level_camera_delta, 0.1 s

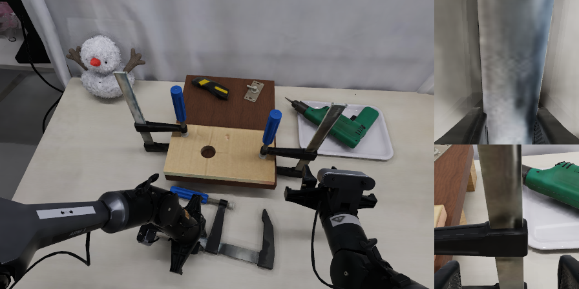R 214 504 245, 6 40 91, 100 3 -8, 49. L -43 646 138, 29 95 -7, 24 0 97, 25. Camera 664, 0 85 53, 100 0 0

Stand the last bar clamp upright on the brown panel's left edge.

R500500500500500500501 L473489490500504508475
